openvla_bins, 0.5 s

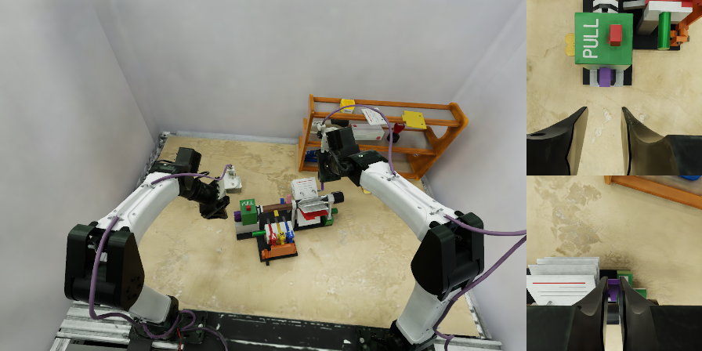R 192 -3 834, -13 -6 99, 98 -15 12, 11. L -117 105 783, 69 35 63, 17 77 -61, 34. Camera 819, 2 -62 -79

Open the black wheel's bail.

126 125 140 87 134 124 25 128 128 128 128 128 128 97
